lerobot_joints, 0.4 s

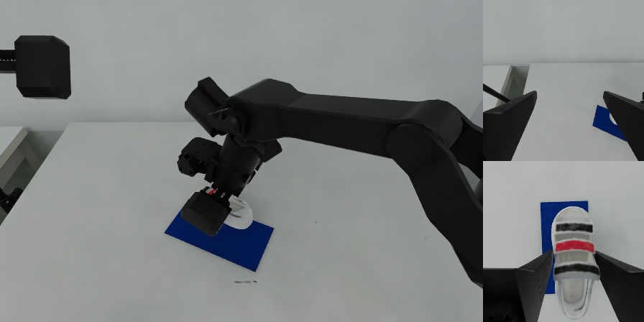R joints 44 127 107 -53 -6 -18, 346 64 85, 14 28 -95, 89 -45 0, 47. L joints 0 71 81 -49 0 1, 351 298 329, 77 0 -63, -1 -100 -1, 86. Camera 2 17 523, 72 1 -69, 1 -100 -1
{"right_j1.pos": 44.0, "right_j2.pos": 127.1, "right_j3.pos": 107.2, "right_j4.pos": -52.7, "right_j5.pos": -6.0, "right_j6.pos": -18.2, "right_grip.pos": 55, "left_j1.pos": 0.1, "left_j2.pos": 70.8, "left_j3.pos": 81.1, "left_j4.pos": -49.3, "left_j5.pos": 0.4, "left_j6.pos": 0.8, "left_grip.pos": 100}

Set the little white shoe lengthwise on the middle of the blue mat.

{"right_j1.pos": 44.3, "right_j2.pos": 128.3, "right_j3.pos": 106.8, "right_j4.pos": -51.3, "right_j5.pos": -6.0, "right_j6.pos": -18.5, "right_grip.pos": 49, "left_j1.pos": 0.1, "left_j2.pos": 70.8, "left_j3.pos": 81.1, "left_j4.pos": -49.3, "left_j5.pos": 0.4, "left_j6.pos": 0.8, "left_grip.pos": 100}
